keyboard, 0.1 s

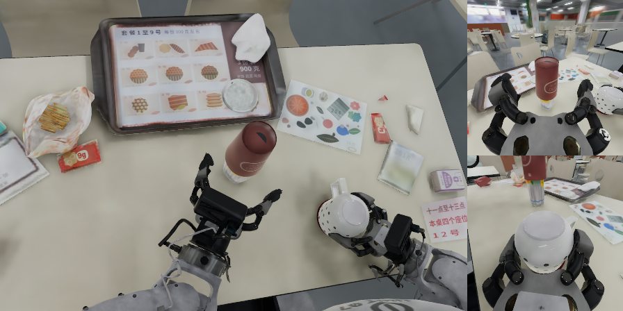R 376 782 127, -83 13 55, 55 0 83, 99. L 131 628 170, 41 -6 91, 91 -1 -41, 120. Camera 838, 17 94 29, 98 -18 0

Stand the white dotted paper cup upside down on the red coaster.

R> d1 f1 x41
